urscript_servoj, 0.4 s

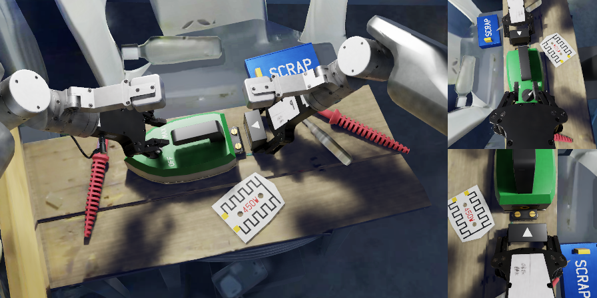R joints 77 32 -107 -60 49 2 53, 492 -79 82, -2 64 -76, 100 3 0, 56. L joints -98 34 125 -70 -64 -2 -56, 490 91 185, -3 -67 -75, -100 7 -3, 27. Camera 124 68 1119, 32 -7 -95, -22 -97 0
servoj([1.3390, 0.5619, -1.8628, -1.0490, 0.8531, 0.0300, 0.9201]) # right
rq_move(51) # right
servoj([-1.7142, 0.6016, 2.1806, -1.2201, -1.1224, -0.0324, -0.9695]) # left
rq_move(157) # left

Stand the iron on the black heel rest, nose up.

rq_move(202) # right
servoj([-1.6590, 0.6053, 2.1612, -1.2669, -1.1782, 0.0047, -0.8586]) # left
rq_move(155) # left
